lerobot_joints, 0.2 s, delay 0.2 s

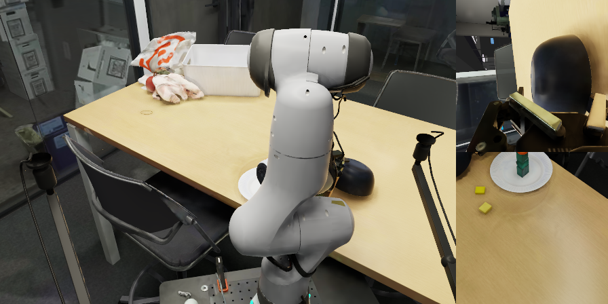R joints 1 4 -20 -157 -125 122 74, 399 -300 76, 36 -86 -35, -14 32 -94, 88. Camera -515 197 842, 81 -11 -57, -13 -99 -1
{"j1.pos": 0.9, "j2.pos": 4.1, "j3.pos": -20.1, "j4.pos": -156.6, "j5.pos": -124.9, "j6.pos": 122.2, "j7.pos": 73.9, "grip.pos": 100}

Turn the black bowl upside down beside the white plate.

{"j1.pos": -0.5, "j2.pos": 2.6, "j3.pos": -20.9, "j4.pos": -156.1, "j5.pos": -122.7, "j6.pos": 131.2, "j7.pos": 70.1, "grip.pos": 100}
